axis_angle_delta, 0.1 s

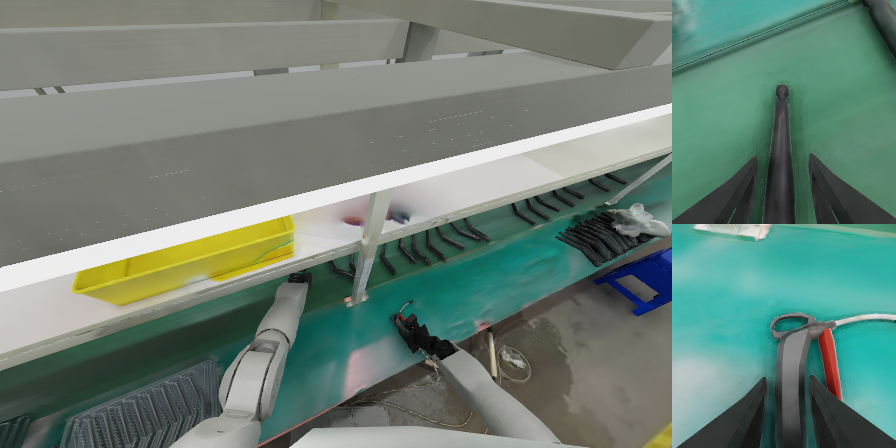R 426 -261 22, 58 40 -72, 56 -83 -1, 36. L 664 190 33, 57 -2 -82, -4 -100 -1, 42. Base. Camera 154 60 1028, 66 -3 -75, -2 -100 2

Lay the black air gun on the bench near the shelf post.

right position: 0.4 0.6 2.1; rotation: 0.78 -0.52 0.36 0.7; gripper: 3.7
left position: 0.1 -0.9 2.8; rotation: -0.36 -0.89 -0.26 1.2; gripper: 4.4
base: 0.0 0.0 0.0
